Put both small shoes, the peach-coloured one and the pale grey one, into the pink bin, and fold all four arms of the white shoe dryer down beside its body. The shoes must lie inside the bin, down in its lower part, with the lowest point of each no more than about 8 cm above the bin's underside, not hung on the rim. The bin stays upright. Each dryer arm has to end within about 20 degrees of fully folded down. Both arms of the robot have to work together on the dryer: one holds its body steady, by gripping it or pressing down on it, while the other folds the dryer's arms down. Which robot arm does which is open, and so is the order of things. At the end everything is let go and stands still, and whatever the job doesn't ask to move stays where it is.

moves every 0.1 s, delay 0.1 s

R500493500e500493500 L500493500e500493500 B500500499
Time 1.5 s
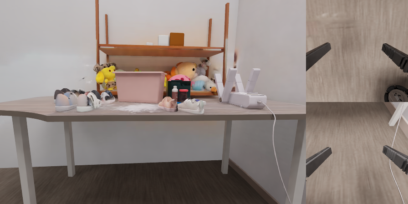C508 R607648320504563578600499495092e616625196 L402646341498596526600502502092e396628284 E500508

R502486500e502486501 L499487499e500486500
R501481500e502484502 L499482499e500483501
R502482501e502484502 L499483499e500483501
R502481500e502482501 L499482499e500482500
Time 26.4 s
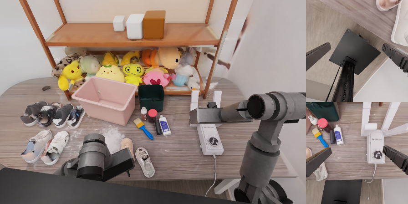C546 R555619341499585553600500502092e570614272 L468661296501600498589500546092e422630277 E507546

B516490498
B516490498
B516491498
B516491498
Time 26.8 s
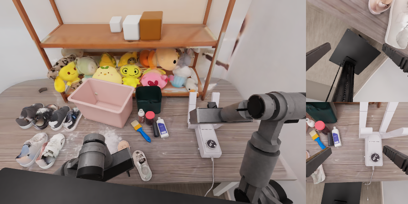C546 R555619341499585553600500502092e570614272 L468661296501600498589500546092e422630277 E507546

B516491498
B516490498
B516490498
B516490497
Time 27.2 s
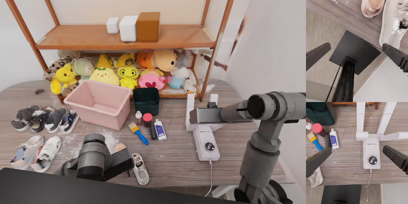C546 R555619341499585553600500502092e570614272 L468661296501600498589500546092e422630277 E507546

B516491498
B516491498
B517491498
B517490498
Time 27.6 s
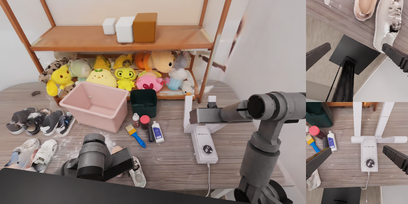C546 R555619341499585553600500502092e570614272 L468661296501600498589500546092e422630277 E507546

B517490498
B516490498
B516490498
B516491498
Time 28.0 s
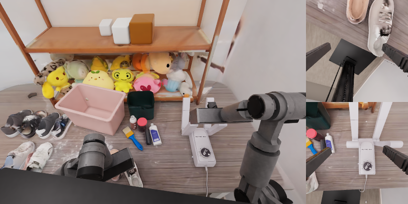C546 R555619341499585553600500502092e570614272 L468661296501600498589500546092e422630277 E507546

B516491498
B516491498
B516490498
B516490498
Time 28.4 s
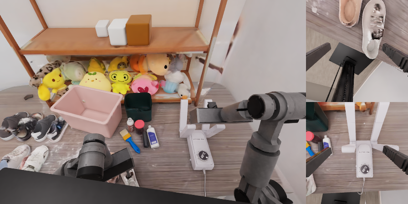C546 R555619341499585553600500502092e570614272 L468661296501600498589500546092e422630277 E507546

B516490498
B516491498
B516491498
B516491498
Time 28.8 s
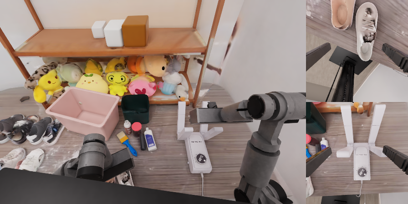C546 R555619341499585553600500502092e570614272 L468661296501600498589500546092e422630277 E507546

B517490498
B517490498
B512493498
B508495499
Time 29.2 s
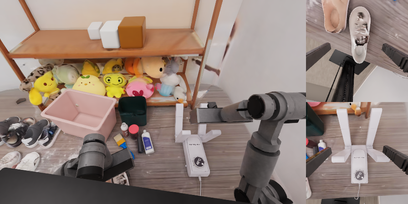C546 R555619341499585553600500502092e570614271 L468661296501600498589500546092e421630276 E507546

hold
hold
hold
hold
L501511500500500500491
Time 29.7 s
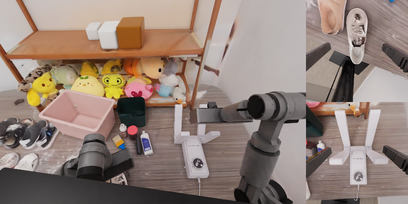C546 R555619341499585553600500502092e570614272 L468661296501600498589500546092e421630276 E507546

L501522499500500500491
L499527498500500500495
L499528498e493507477
L499526498e498507474
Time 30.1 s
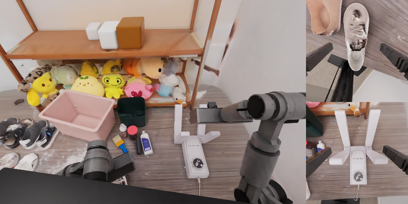C546 R555619341499585553600500502092e570614272 L469672296501600499589500545085e416632273 E507546

L501524497
L501522499
L499521500
L499512500e503502485
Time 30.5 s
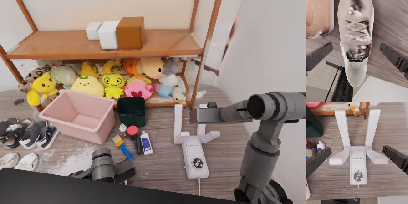C546 R555619341499585553600500502092e570614272 L469680295501600498589499546085e415633267 E507546

L499503500e507502487
hold
hold
hold
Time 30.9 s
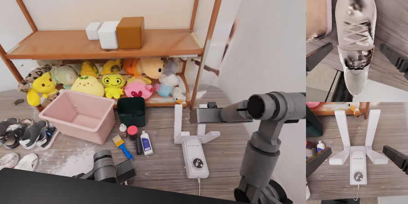C546 R555619341499585553600500502092e570614272 L469682296501600499589499546085e415634263 E507546

L500500500500500500460
L500500500500500500460
L500499500500500500460
L500499500500500500460
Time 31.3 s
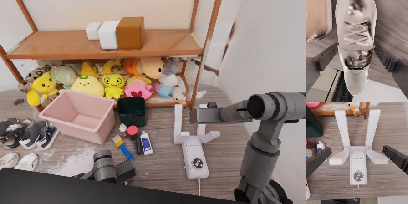C546 R555619341499585553600500502092e570614272 L469682296501600499589500546052e415634263 E507546

L500500500500500500460
L501500500500500500460
L500499500500500500460
L500483500
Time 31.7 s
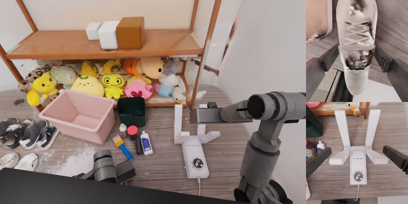C546 R555619341499585553600500502092e570614272 L469682296501600499589500546052e416634264 E507546

L500468500
L499459503500508500490
L495457506500515500490e523493516
L493469510500520500490e514494516
